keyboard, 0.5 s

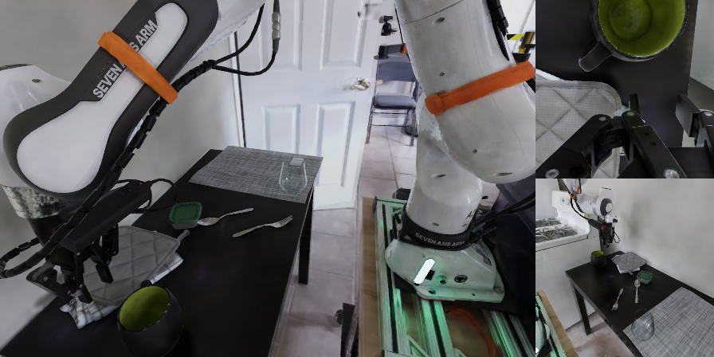R -312 389 289, -1 100 -10, -29 -10 -95, 40. Camera 534, -2 53 85, 100 4 0

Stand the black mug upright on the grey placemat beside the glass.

> d38 r7 s21 k3 e1 j1 x1
